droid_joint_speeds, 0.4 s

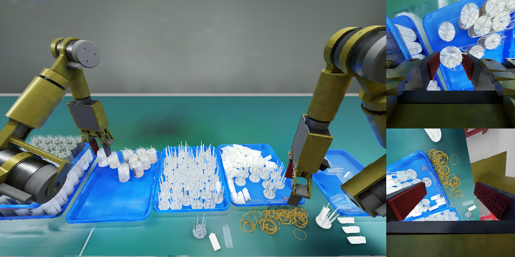R joints -19 88 -134 106 79 -137 20, 384 -256 151, 0 0 -100, -94 33 0, 83. L joints -165 -97 113 -55 -24 125 -16, 584 335 118, 4 0 -100, -22 -98 -1, 40. Torso joints 0. Base. Camera 54 0 543, 85 0 -52, 0 -100 0

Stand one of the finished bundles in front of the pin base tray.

[0.00, 0.00, 0.00, 0.00, 0.00, 0.00, 0.00, 0.00, 0.00, 0.00, -0.01, -0.02, 0.00, 0.01, 0.00, 0.58, 0.000, 0.000, 0.000, 0.000]
